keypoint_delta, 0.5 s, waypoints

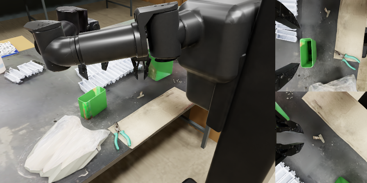R 19 651 1052, -1 100 -1, -100 -1 0, 30. L -196 547 884, 0 100 0, -64 0 -77, 103. Camera 740, 0 58 81, 100 0 0

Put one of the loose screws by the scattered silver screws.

R502541460505499493497500509 L500500500503500504497500497
